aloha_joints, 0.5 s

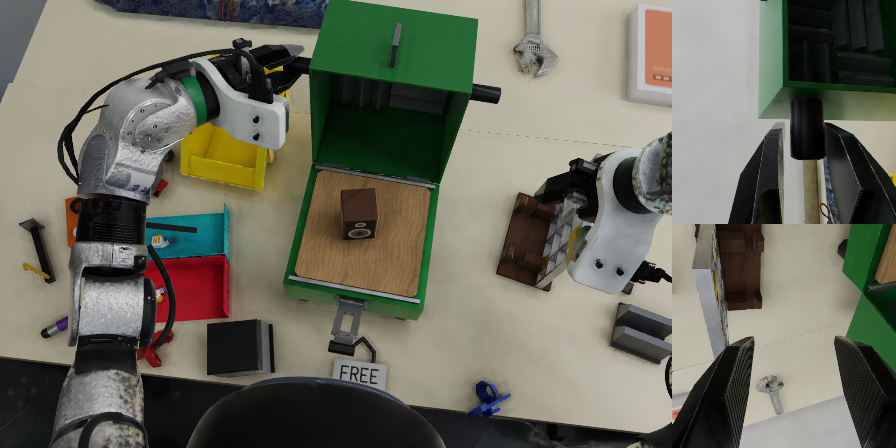R joints -103 -68 71 54 -13 -86 62, 344 -214 193, 28 19 -94, 15 96 24, 42. L joints -74 34 -3 47 32 -38 -46, 457 82 233, 66 -70 -26, -33 3 -94, 18. Camera 81 -3 683, 40 4 -92, 11 -99 0
[-1.299, 0.595, -0.051, 0.823, 0.563, -0.668, -0.805, 0.23, -1.796, -1.179, 1.241, 0.938, -0.235, -1.496, 1.080, 0.51]

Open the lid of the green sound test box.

[-1.319, 0.594, -0.058, 0.867, 0.572, -0.690, -0.786, 0.20, -1.796, -1.179, 1.241, 0.938, -0.235, -1.496, 1.080, 0.49]
